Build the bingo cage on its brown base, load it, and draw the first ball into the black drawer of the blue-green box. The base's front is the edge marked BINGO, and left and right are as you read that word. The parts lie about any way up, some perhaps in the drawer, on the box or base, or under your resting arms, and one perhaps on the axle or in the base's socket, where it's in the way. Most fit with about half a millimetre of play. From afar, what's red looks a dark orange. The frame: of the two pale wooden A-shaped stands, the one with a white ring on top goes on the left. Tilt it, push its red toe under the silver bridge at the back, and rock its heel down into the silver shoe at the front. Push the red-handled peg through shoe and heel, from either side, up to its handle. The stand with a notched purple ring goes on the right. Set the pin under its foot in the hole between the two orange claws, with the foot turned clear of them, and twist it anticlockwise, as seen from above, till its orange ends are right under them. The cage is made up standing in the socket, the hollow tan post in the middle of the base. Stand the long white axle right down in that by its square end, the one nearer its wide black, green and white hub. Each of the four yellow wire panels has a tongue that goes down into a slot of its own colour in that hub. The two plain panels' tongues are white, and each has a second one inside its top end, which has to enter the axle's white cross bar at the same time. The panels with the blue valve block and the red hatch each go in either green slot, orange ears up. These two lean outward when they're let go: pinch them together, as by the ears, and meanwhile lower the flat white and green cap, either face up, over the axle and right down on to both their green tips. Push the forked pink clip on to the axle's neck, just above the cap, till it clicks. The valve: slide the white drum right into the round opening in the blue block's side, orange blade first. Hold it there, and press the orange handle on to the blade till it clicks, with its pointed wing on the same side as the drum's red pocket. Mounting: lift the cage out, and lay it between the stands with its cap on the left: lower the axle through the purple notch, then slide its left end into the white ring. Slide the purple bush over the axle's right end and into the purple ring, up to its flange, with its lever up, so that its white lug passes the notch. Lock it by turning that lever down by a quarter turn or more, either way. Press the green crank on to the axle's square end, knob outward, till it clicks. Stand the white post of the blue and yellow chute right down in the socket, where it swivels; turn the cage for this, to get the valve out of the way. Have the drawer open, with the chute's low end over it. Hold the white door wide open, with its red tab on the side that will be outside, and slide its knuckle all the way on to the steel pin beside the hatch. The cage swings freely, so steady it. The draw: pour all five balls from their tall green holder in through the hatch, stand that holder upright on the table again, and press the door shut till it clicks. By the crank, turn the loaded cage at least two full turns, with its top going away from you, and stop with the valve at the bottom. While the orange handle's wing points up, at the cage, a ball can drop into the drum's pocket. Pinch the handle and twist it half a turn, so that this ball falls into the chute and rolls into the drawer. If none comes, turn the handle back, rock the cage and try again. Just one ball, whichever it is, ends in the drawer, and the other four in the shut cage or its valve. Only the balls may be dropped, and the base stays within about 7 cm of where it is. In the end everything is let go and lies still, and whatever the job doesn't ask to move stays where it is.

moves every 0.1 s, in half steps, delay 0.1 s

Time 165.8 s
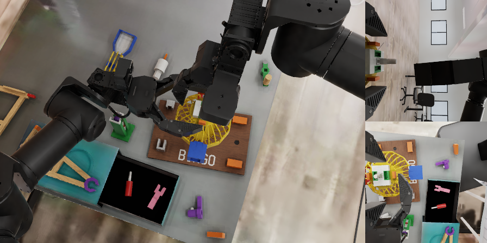C571 R509685323481598490405484527070e593621281 L517699328598500479479501402084e419679272

R485528450460528553500e593582480
R492520454460536555500e601588463
R506510462459544553500e607590444
R522504473459550551500e605586427
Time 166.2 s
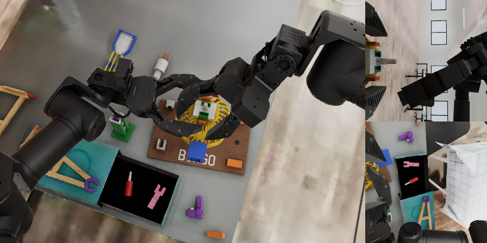C571 R505688314442577475426461555070e611636276 L517699328598500479479501402084e419679272

R539504486460556547500e601576410
R555508494460558541500e594562393
R573514499462560533500e584544382
R587524501465564523500e575522371
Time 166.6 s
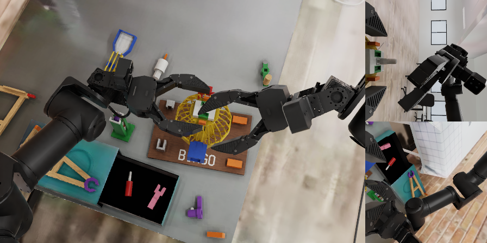C571 R513688313412547489469463588070e631650257 L517699328598500479479501402084e419679272

R594534497467562514500e563500370
R599544488469558508500e549482374
R598550481471556500500e537464381
R595554472471550494500e523452394
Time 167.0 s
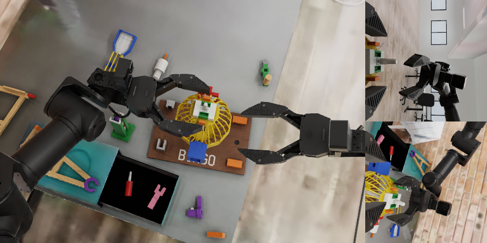C571 R532694313410538521515483597070e643649232 L517699328598500479479501402084e419679272

R586552466474544489500e512444410
R577552463479538486500e504438426
R563546459481528486500e497440443
R552540462483522487500e495450457
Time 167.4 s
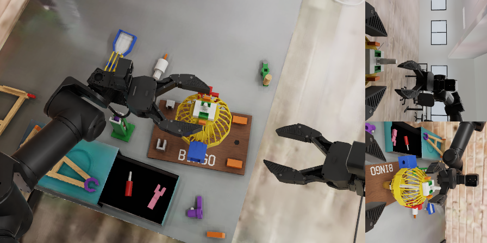C571 R549704308423549540544496590070e645639215 L517699328598500479479501402084e419679272

R537528471489516489500e494462469
R520516479493510494500e497476482
R509508490e498488493
R503504497
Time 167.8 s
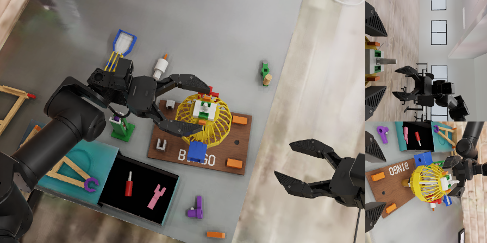C571 R556708303430557544553500585070e644632209 L517699328598500479479501402084e419679272

hold
hold
hold
L482500505e496500499
L449500511e489498495
